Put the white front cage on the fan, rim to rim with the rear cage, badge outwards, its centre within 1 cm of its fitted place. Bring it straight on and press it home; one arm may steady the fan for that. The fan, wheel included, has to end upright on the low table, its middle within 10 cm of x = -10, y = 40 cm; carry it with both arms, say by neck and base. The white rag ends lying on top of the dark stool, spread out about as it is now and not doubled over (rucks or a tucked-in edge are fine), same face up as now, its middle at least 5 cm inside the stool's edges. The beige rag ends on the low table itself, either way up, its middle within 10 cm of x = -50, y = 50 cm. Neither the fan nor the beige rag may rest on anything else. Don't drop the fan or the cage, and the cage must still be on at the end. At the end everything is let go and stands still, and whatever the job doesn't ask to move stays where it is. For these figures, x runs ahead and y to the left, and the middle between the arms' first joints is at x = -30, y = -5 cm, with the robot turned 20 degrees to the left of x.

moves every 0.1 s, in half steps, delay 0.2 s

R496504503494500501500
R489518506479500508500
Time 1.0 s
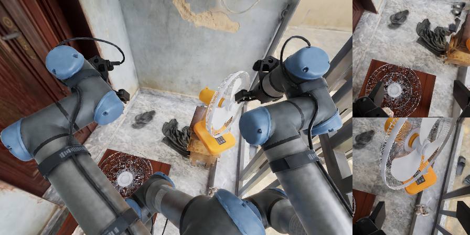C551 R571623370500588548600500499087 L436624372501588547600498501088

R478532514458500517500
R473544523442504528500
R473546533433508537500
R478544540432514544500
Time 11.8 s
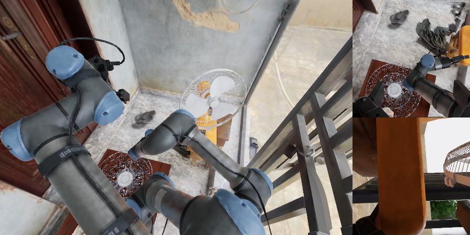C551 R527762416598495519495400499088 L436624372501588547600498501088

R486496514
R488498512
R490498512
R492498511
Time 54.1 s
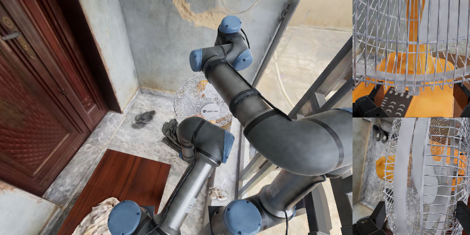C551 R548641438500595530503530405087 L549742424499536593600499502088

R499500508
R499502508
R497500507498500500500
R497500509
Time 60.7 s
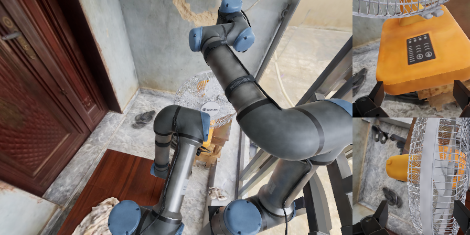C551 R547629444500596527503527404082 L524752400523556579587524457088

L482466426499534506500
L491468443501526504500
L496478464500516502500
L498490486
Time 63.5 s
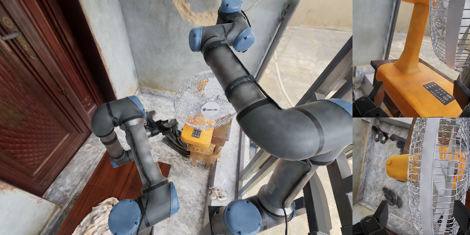C551 R547629444500596527503527404082 L490736433587508548548471417088

L358428525511502466500
L373434517511500470500
L394446509508500474500
L418460505507500483500
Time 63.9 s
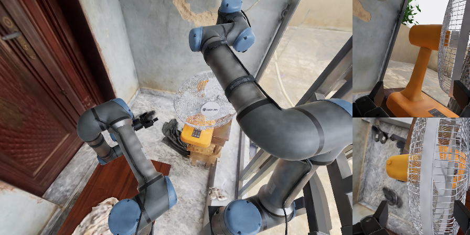C551 R547629444500596527503527404082 L466723440588486546539467414088

L448478503504502489500
L478492502
L496500501
hold
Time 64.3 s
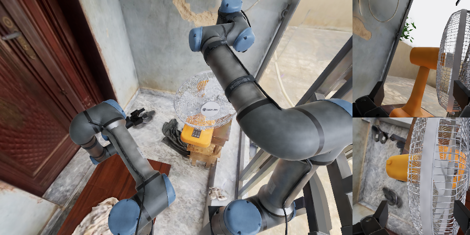C551 R547629444500596527503527404082 L450714441585472544535466412088

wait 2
L505504503
L514508514500504502500
L530512532503508504500
L547516549505514507500
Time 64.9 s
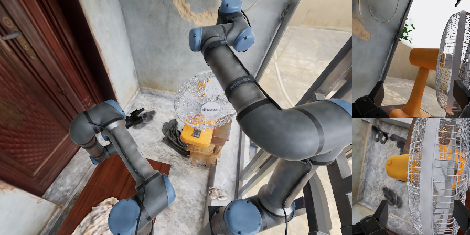C551 R547629444500596527503527404082 L450715442585472544534466412088

L565518564507518507500
L585520573510522509500
L604518578511526508500
L622514577513528508500
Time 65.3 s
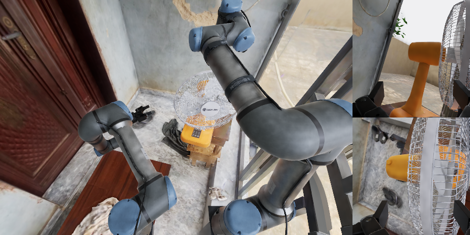C551 R547629444500596527503527404082 L459717451590474535527470408088

L640508572513530508500
L654502564513530508500
L667496553513530508500
L673492540513528508500
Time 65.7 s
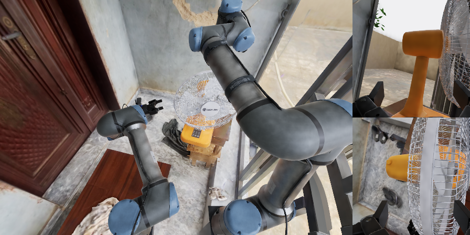C551 R547629444500596527503527404082 L481719464596477517512479403088

L672486524515528506500
L666484509515526506500
L656482499513524504500
L638480489511520504500
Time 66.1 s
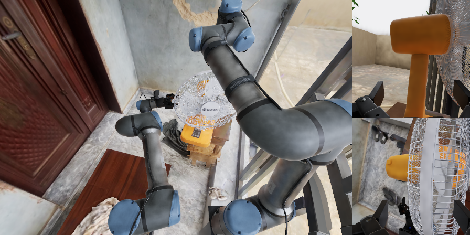C551 R547629444500596527503527404082 L512717471598481498495489401088

L617482485509518503500
L588486483506514501500
L555492489504508501500
L523498494
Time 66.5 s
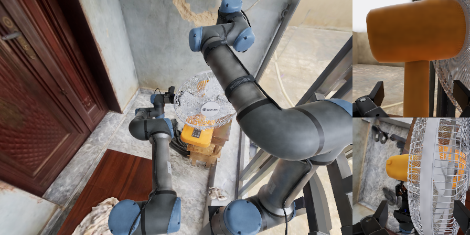C551 R547629444500596527503527404082 L535714470597483484483495402088

L506500499
hold
hold
hold
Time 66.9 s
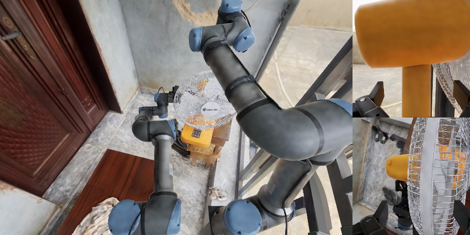C551 R547629444500596527503527404082 L540713469597484482481496402088

R521500492499508496500
R576498471502528486500
R646490441505554469500
R696474413511572458500
R705464401515576455500
R679460407518564461500
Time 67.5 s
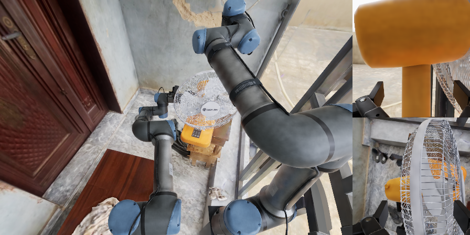C551 R563628437518595526486529405082 L540713469597484481481496402088

R623468435515544471500
R558482468508520487500
R514494489503506495500
hold
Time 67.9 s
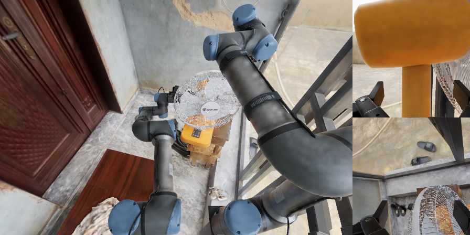C551 R592622423547585523462543418082 L540713469597484481481496402088

hold
hold
hold
R506508497498500498500
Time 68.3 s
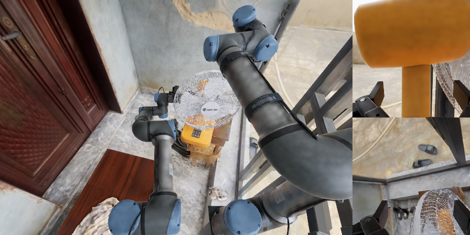C551 R593622422549584523461544419082 L540713469597484481481496402088

R516532487488502490500
R532566472476502478500
R547600456464502463500
R559620442456498453500
R569626430446494442500
R575622425441486435500
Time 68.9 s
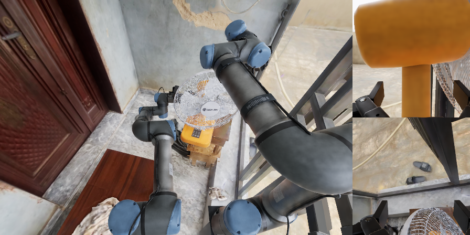C551 R599634417561578510467537413082 L540713469597484481481496402088

R575612427433476428500
R570604432429466427500
R560596444425456425500
R547594456423446430500
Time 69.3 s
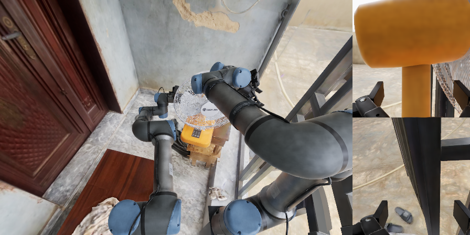C551 R612656403588547494487511401082 L540713469597484481481496402088

R531600468421436436500
R516612473418432447500
R501626471414430457500
R493636461416432469500
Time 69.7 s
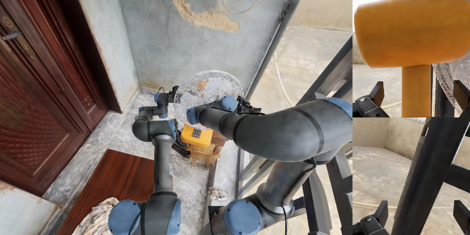C551 R620673395599506515516462409082 L540713469597484481481496402088

R489642445415438478500
R488642429421444487500
R490632416426454492500
R495616408433462497500
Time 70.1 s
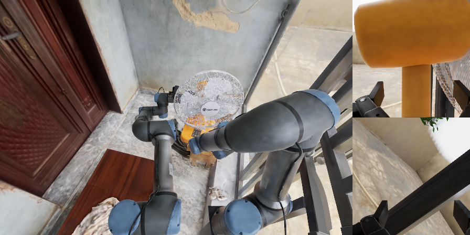C551 R619698387585506552535419453082 L540713469597484481481496402088

R500592413443472499500
R502566427458480501500
R502540453474488500500
R500518478490496500500
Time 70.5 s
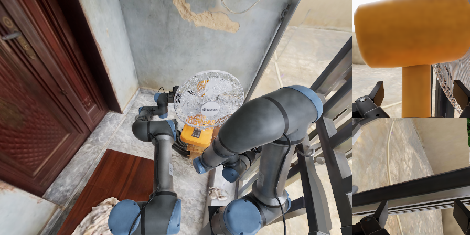C551 R619716373573526564539408494082 L540713469597484481481496402088

R499504494
R500500498
hold
hold
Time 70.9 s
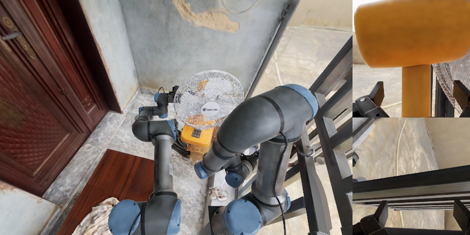C551 R619721367569533564539408505082 L540713469597484481481496402088

hold
R499504504500498502500
R490512514503498506500
R478524528510496513500
R464536542515496520500
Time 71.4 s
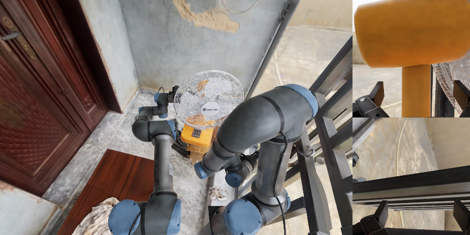C551 R619721367569533564539408506082 L540713469597484481481496402088

R451546557520492525500
R438554569525490530500
R428558579528488534500
R419560586531486539500
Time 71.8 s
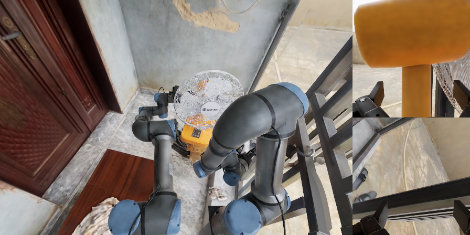C551 R612728376562535570551414498082 L540713469597484481481496402088

R410560594533484541500
R402556595535482543500
R396552594538482544500
R393546591536480547500
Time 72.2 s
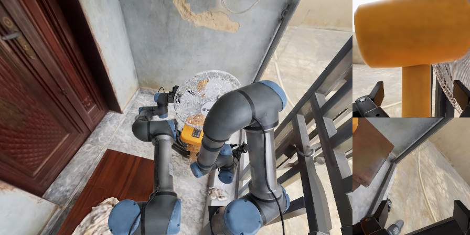C551 R597739391547533582571430488082 L540713469597484481481496402088

R392538585536478547500
R393530578536476545500
R396522568537474542500
R400516559535474541500
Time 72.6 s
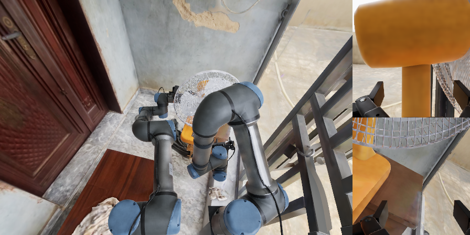C551 R578746408527523593589457485082 L540713469597484481481496402088

R406508546533474537500
R415504536530476536500
R425498525528478532500
R434496517525480528500
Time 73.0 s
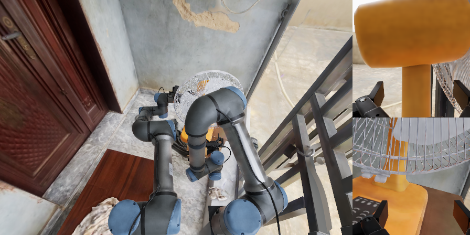C551 R562749417510508599598481492082 L540713469597484481481496402088

R445494509520482523500
R456496505517484517500
R470496503512488512500
R482498501507492507500
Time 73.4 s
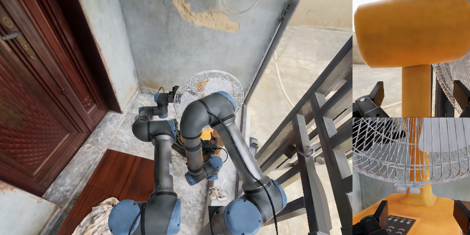C551 R549748421496491600600501505082 L540713469597484481481496402088

R492500499
hold
hold
hold
